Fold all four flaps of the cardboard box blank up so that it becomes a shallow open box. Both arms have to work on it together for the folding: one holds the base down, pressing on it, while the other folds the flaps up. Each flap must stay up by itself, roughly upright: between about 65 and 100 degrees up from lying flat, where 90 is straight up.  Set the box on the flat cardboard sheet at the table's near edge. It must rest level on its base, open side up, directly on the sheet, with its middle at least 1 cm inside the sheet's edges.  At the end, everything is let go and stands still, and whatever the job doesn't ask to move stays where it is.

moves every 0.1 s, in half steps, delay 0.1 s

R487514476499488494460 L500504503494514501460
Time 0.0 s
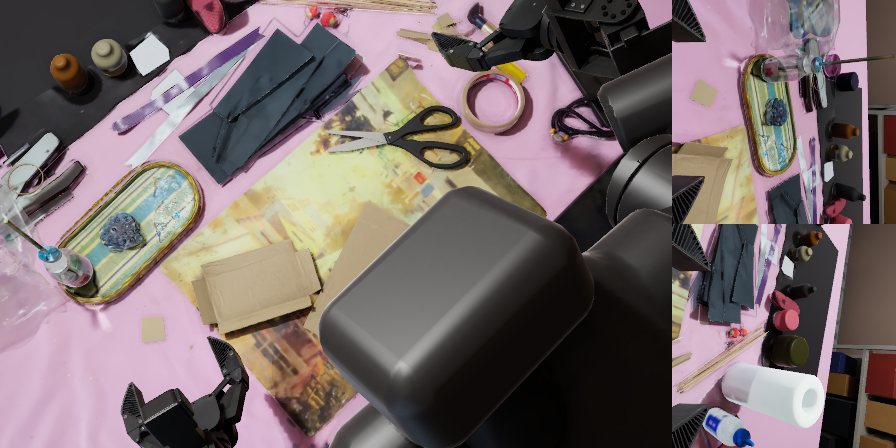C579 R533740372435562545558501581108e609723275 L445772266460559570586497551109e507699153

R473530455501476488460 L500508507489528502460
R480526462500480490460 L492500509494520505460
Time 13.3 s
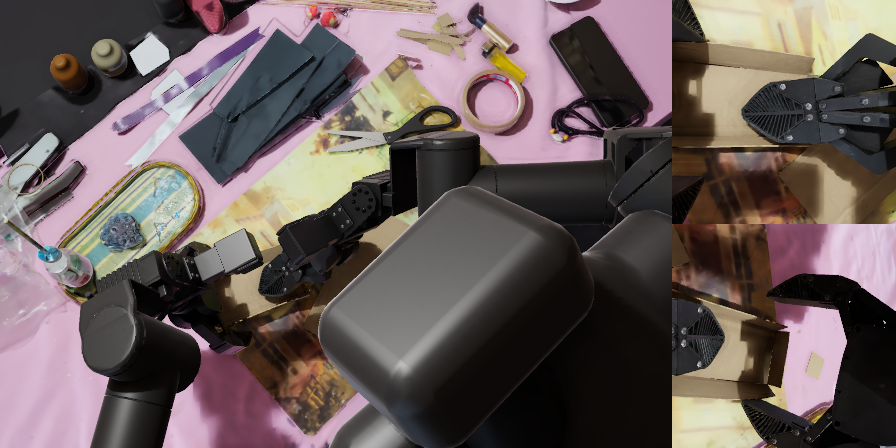C579 R472797289439568460445500584000e594725307 L465800284538592504539488409109e441718199

R505510506 L501496496508500491500
R505510506 L498500496
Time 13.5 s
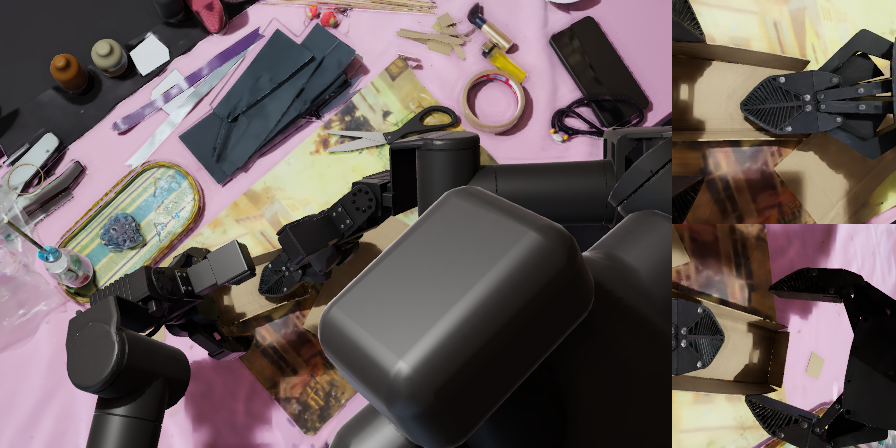C579 R472797289439568460445500584000e594725307 L465800283542591508539490408109e441717196

R505510506
R505510506
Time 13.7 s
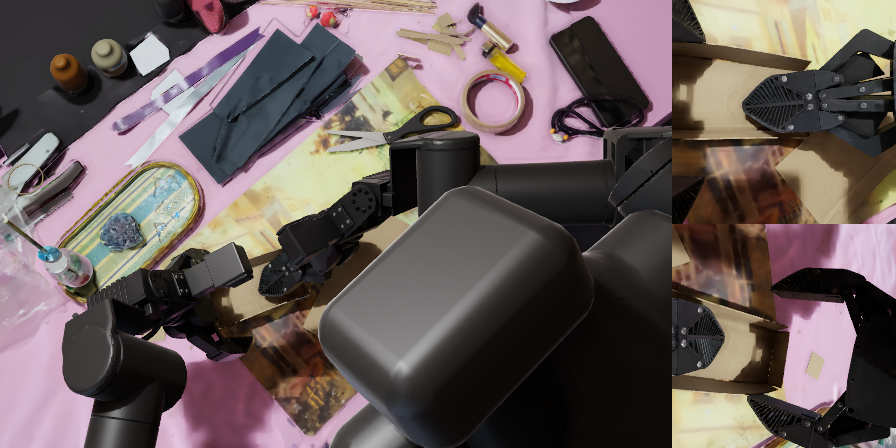C579 R472797289439568460445500584000e594725307 L465800283542590508539490408109e441717196

R505510506
R505510506
R507510505
R505510506
R505510506
R505510506
R505510506
R505510506
R505510506
R505510506 L494500505505502503493
R505510506 L488502511509504504493
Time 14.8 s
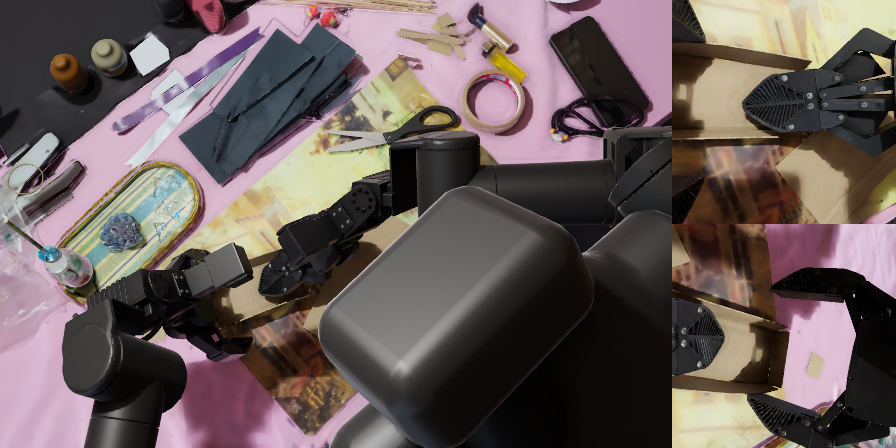C579 R472797289439568460445500584000e594725307 L465800283541591509538491408108e441717196

R507510505 L485502514514506505478
R505510506 L484502513514506505481
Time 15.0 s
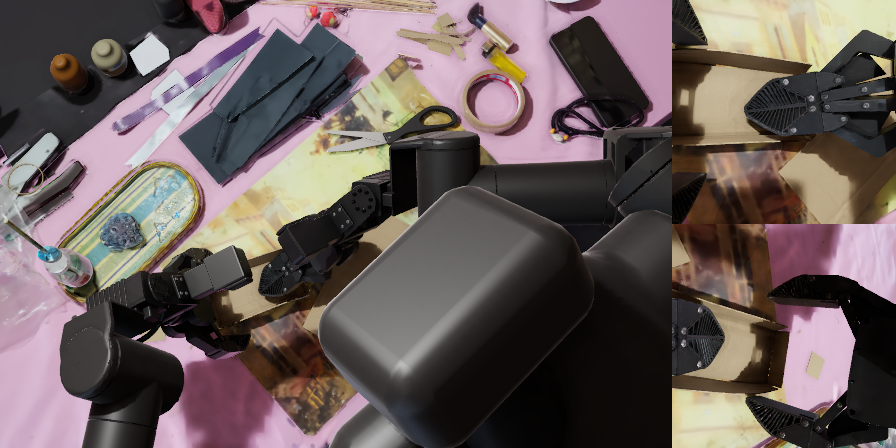C579 R472797289439568460445500584000e594725307 L463800285540591512536497407100e441716195

R505510506 L491504506506504502460
R507510505 L497504500502500501467
